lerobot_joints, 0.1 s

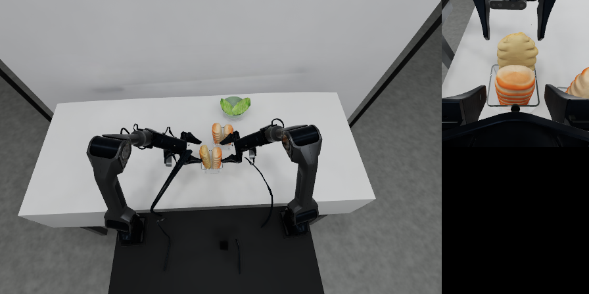R joints 8 118 -53 81 53 38, 301 -54 137, -1 81 -58, 100 1 0, 79. L joints -14 113 -52 -78 53 -45, 298 56 156, 1 -81 -59, -100 -4 4, 85. Camera -190 -13 1071, 48 -3 -87, -5 -100 1
{"right_j1.pos": 8.4, "right_j2.pos": 117.9, "right_j3.pos": -53.1, "right_j4.pos": 80.7, "right_j5.pos": 53.1, "right_j6.pos": 38.1, "right_grip.pos": 80, "left_j1.pos": -13.6, "left_j2.pos": 112.7, "left_j3.pos": -51.7, "left_j4.pos": -77.7, "left_j5.pos": 52.5, "left_j6.pos": -45.4, "left_grip.pos": 85}

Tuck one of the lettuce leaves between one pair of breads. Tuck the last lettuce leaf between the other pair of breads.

{"right_j1.pos": 4.2, "right_j2.pos": 116.1, "right_j3.pos": -55.0, "right_j4.pos": 63.9, "right_j5.pos": 45.4, "right_j6.pos": 44.6, "right_grip.pos": 39, "left_j1.pos": -12.3, "left_j2.pos": 110.0, "left_j3.pos": -58.0, "left_j4.pos": -61.8, "left_j5.pos": 49.9, "left_j6.pos": -51.8, "left_grip.pos": 46}
